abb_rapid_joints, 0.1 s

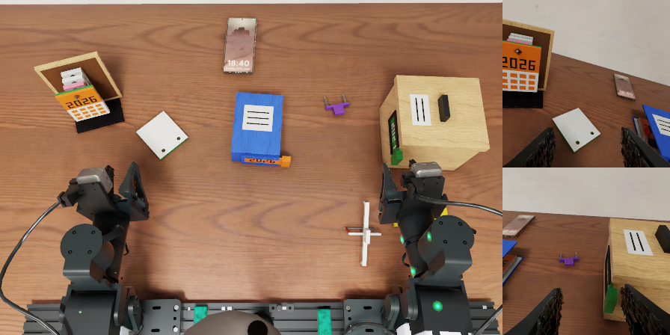R joints -2 13 5 -5 -7 -6, 256 -243 179, 97 7 -24, 9 -99 8, 44. L joints -1 8 3 -3 2 -17, 245 248 187, 99 -3 -17, 2 -96 29, 45. Camera 3 20 883, 34 0 -94, 0 -100 0
T_ROB_R: MoveAbsJ [-2.1,12.6,4.7,-5.4,-6.9,-5.5], vmax, fine, tool0;
T_ROB_R: g_MoveTo 43.7;
T_ROB_L: MoveAbsJ [-1.3,8.1,2.8,-3.3,2.0,-17.3], vmax, fine, tool0;
T_ROB_L: g_MoveTo 45.0;

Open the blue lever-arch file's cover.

T_ROB_R: MoveAbsJ [-9.7,31.4,18.2,-8.8,-14.4,-8.5], vmax, fine, tool0;
T_ROB_R: g_MoveTo 33.5;
T_ROB_L: MoveAbsJ [-0.1,28.3,10.4,3.9,11.6,-20.4], vmax, fine, tool0;
T_ROB_L: g_MoveTo 36.1;
